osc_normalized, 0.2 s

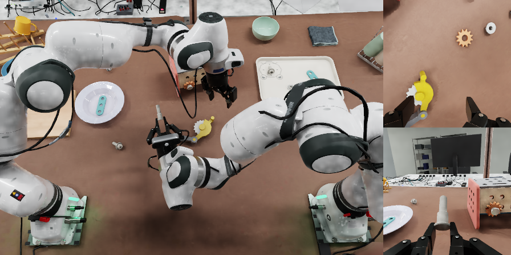R 283 132 148, 95 24 -19, 24 -97 -1, 25. L 347 -98 178, -20 -15 -97, -59 -78 24, 76. Camera -188 -2 1049, 44 2 -90, -1 -100 -2

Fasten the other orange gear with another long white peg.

[-0.002, 0.001, -0.001, 0.000, 0.000, 0.000, 0.99, -0.003, -0.118, -0.080, -0.054, -0.123, -0.096, -0.69]
